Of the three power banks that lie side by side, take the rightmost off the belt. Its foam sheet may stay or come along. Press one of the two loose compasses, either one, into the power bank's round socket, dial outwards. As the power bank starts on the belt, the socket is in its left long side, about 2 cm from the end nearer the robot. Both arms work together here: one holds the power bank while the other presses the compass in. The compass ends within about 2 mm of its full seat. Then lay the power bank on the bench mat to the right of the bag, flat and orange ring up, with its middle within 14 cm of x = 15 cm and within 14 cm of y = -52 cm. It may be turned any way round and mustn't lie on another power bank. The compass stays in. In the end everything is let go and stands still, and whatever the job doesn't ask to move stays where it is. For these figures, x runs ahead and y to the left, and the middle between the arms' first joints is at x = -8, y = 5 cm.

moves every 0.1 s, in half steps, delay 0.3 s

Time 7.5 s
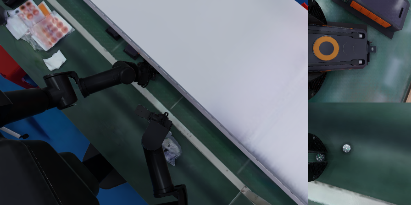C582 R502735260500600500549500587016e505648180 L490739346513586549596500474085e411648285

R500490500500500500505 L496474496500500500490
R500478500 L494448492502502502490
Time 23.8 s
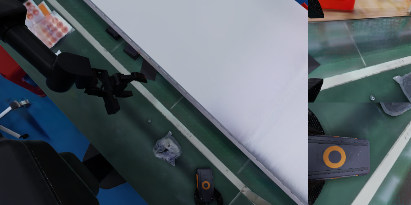C582 R564735172499581558600500502085e498631128 L481687300569572507435565461106e376597328

R500506498
R500506498
R500506498
R500506498498502500522
R500504498498502500522
R498484488500502502519
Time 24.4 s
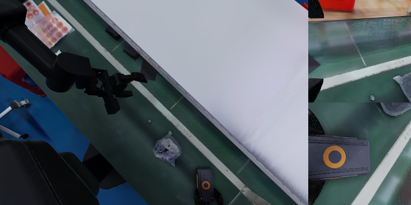C582 R564735172499581558600500502085e498631128 L481687300569572507435565461106e376597328

R495466474500502502510
R497442462
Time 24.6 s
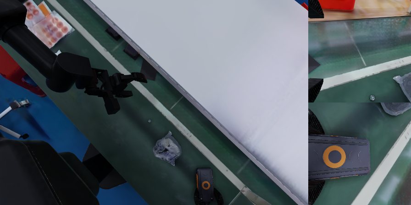C582 R565735173500581558600499501090e498631128 L481687300569572507435565461106e376597328

R495426456
R497434460
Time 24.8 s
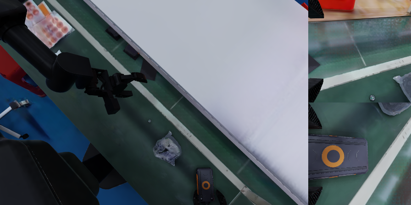C582 R565733172500581559600499501104e497630126 L481687300569572507435565461106e376597328

R495448466
R495474478
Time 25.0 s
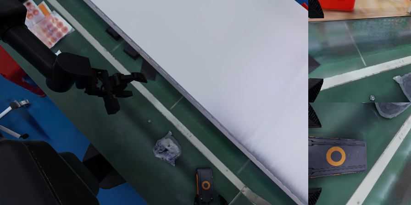C582 R565726169501581559600499500106e495626122 L481687300569572507435565461106e376597328

R496494488
R494502494
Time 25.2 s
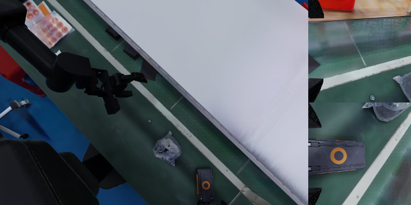C582 R565718165501581559600499500106e492622118 L481687300569572507435565461106e376597328

R494502496
R496502496
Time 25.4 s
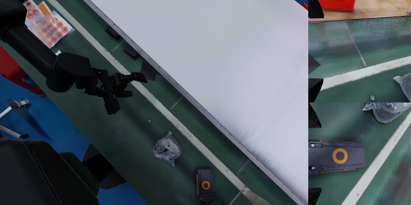C582 R565717164501581558600499500106e492621117 L481687300569572507435565461106e376597328

R496502496
R496502496
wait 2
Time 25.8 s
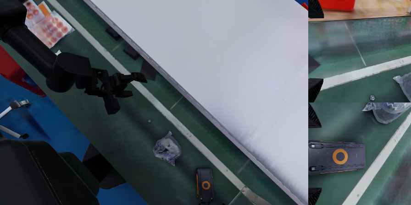C582 R565717164501581558600499500106e492621117 L481687300569572507435565461106e376597328

hold
hold
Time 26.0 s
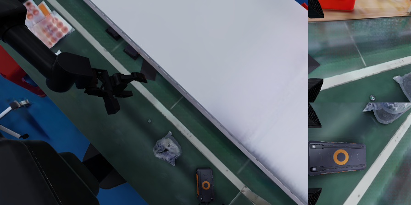C582 R564718164500581558600499500106e492621117 L481687300569572507435565461106e376597328

hold
hold
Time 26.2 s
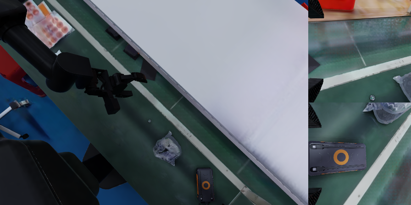C582 R564718164500581558600499500106e492621117 L481687300569572507435565461106e376597328

hold
hold
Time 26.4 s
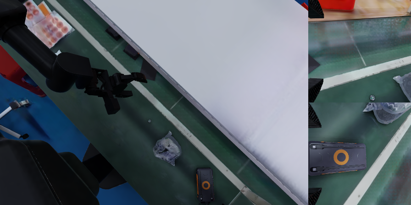C582 R564718164500581558600499500106e492621117 L481687300569572507435565461106e376597328

hold
hold
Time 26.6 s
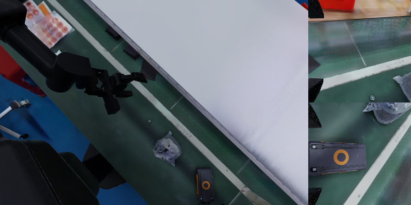C582 R564718164500581558600499500106e492621117 L481687300569572507435565461106e376597328

hold
hold
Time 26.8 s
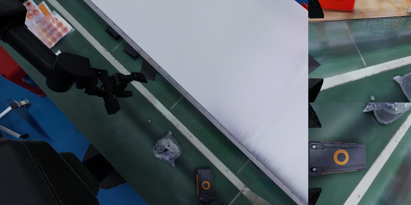C582 R564718164500581558600499500106e492621117 L481687300569572507435565461106e376597328

hold
hold
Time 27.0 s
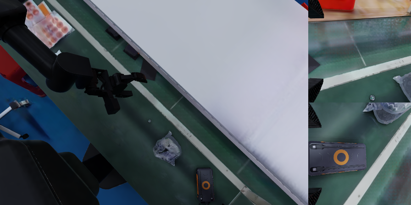C582 R564718164500581558600499500106e492621117 L481687300569572507435565461106e376597328

done
